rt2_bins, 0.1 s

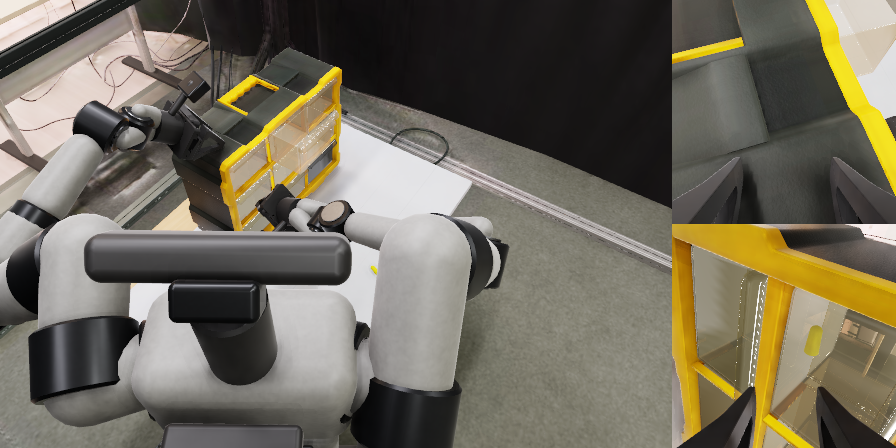R 509 79 154, 54 63 -57, 18 57 80, 32. L 545 166 326, 50 -58 -65, -77 -64 -2, 46. Camera -200 -82 1004, 62 1 -78, 2 -100 0

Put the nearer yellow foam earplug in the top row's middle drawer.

0 122 112 122 114 130 140 164 128 128 128 128 128 127 124
